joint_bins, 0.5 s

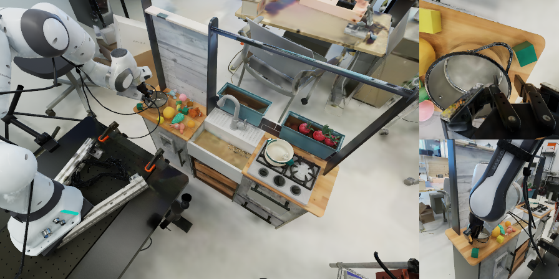R joints 30 58 -7 -102 15 168 -5, 604 235 48, 15 2 -99, -29 96 -2, 33. Camera 134 -515 926, 44 29 -85, 56 -83 0

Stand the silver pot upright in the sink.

127 127 129 128 127 127 128 0
